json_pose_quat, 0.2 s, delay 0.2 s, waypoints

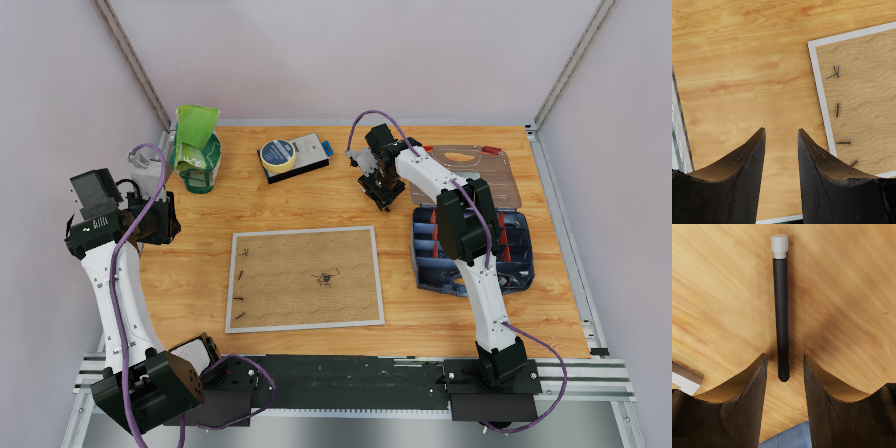R 450 -94 18, 20 18 -96, 70 -71 1, 29. L 256 375 235, 68 -12 -72, -17 -99 1, 22. Camera -155 14 969, 49 2 -87, 1 -100 -2
{"right": {"position": [0.450, -0.094, 0.018], "rotation": [0.044, -0.917, -0.375, -0.125], "gripper": 0.029}, "left": {"position": [0.256, 0.375, 0.235], "rotation": [0.036, 0.925, -0.076, 0.370], "gripper": 0.022}}

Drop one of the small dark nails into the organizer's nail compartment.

{"right": {"position": [0.435, -0.093, 0.118], "rotation": [0.082, -0.905, -0.369, -0.196], "gripper": 0.030}, "left": {"position": [0.234, 0.347, 0.214], "rotation": [0.029, 0.940, -0.142, 0.309]}}
